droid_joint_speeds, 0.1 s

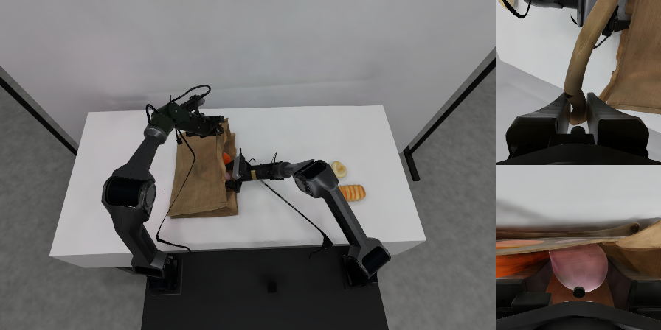R joints 28 155 -90 -64 -56 30, 365 140 47, 8 95 -31, -100 8 0, 62. L joints -11 103 -86 -33 54 1, 420 133 280, 31 -52 -80, 1 84 -54, 16. Camera -144 33 1092, 47 0 -88, -2 -100 -1

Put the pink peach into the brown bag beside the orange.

[-0.14, -0.22, 0.35, -0.14, -0.03, -0.06, 0.38, 0.00, 0.00, 0.00, 0.00, 0.00, 0.00, 0.91]
